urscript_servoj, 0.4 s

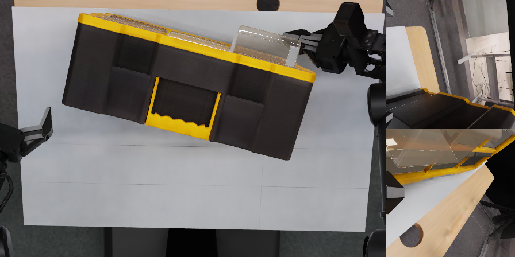R joints -29 -24 26 -46 -9 15 68, 462 -188 82, 11 79 -60, 80 -43 -42, 0. L joints 31 14 19 -128 5 38 -29, 361 318 207, 78 -23 -58, -29 -96 0, 107. Camera 515 4 1173, -21 0 -98, 2 -100 0
servoj([-0.5116, -0.4113, 0.4581, -0.8063, -0.1578, 0.2665, 1.1782]) # right
rq_move(255) # right
servoj([0.5340, 0.2411, 0.3309, -2.2420, 0.0863, 0.6697, -0.5033]) # left
rq_move(0) # left

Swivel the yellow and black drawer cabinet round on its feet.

servoj([-0.4751, -0.4306, 0.4707, -0.8686, -0.1533, 0.2656, 1.2008]) # right
servoj([0.5442, 0.2714, 0.3236, -2.2408, 0.1320, 0.6655, -0.4635]) # left
rq_move(162) # left
